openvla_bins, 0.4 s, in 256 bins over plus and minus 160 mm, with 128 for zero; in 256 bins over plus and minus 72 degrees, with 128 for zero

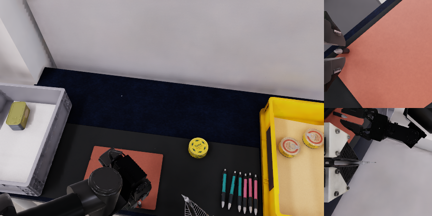R 81 277 818, -37 -77 52, 87 -48 -9, 10. L -76 307 944, 0 55 84, 74 -57 37, 22. Camera 1001, 0 -55 -83

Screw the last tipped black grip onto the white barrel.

128 128 128 128 128 128 0 128 129 131 128 128 128 65
